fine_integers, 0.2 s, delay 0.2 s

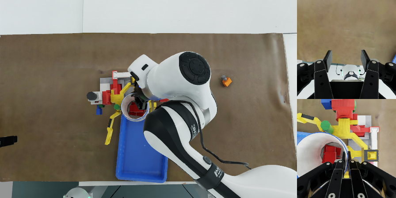R 549 57 252, -2 43 -90, 100 3 0, 7. L 388 484 308, 0 1 -100, 9 -100 -1, 58. Camera 459 2 858, 12 0 -99, -1 -100 0
54902,5673,25223,-19396,-20052,-4292,689,38822,48401,30761,-31324,-1367,6,5849

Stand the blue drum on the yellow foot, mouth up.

57605,6165,24710,-19301,-20183,-4286,0,38821,48423,30759,-31328,-1365,-1,5889
